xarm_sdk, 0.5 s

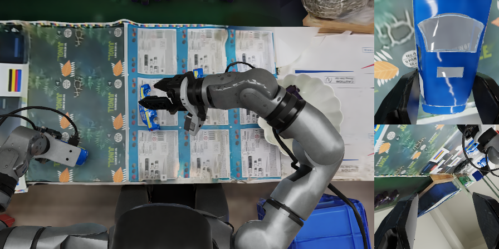R 282 43 233, 9 80 -59, -68 48 55, 54. L 184 305 23, 0 1 -100, -94 35 0, 48. Camera 143 3 872, 12 -5 -99, 0 -100 5
right.set_servo_cartesian([281.9, 42.8, 232.6, 136.8, 36.2, -154.3])
right.set_gripper_position(576)
left.set_servo_cartesian([184.5, 305.2, 22.7, 179.7, 0.4, -110.4])
left.set_gripper_position(509)

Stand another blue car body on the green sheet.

right.set_servo_cartesian([281.9, 43.0, 232.8, 136.9, 36.2, -154.3])
right.set_gripper_position(578)
left.set_servo_cartesian([186.6, 305.8, 18.8, 180.1, 1.0, -110.8])
left.set_gripper_position(737)
